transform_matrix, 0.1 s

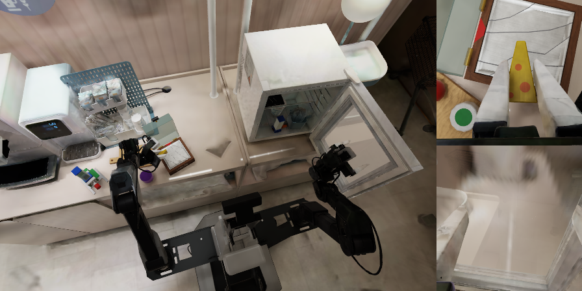R 139 -531 317, 15 -99 -5, -99 -15 1, 98. L 452 236 117, 36 -60 -71, -85 -52 1, 25. Camera -51 93 1136, 41 -12 -90, -28 -96 0
right matrix: 0.016 -0.988 0.151 0.139 -0.046 -0.151 -0.987 -0.531 0.999 0.009 -0.048 0.317; gripper: 0.098
left matrix: 0.376 -0.853 0.363 0.452 -0.605 -0.522 -0.601 0.236 0.702 0.006 -0.712 0.117; gripper: 0.025

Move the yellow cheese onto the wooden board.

right matrix: 0.017 -0.989 0.149 0.139 -0.047 -0.150 -0.988 -0.531 0.999 0.009 -0.049 0.316
left matrix: 0.415 -0.809 0.415 0.483 -0.574 -0.587 -0.571 0.294 0.706 -0.001 -0.709 0.112; gripper: 0.019
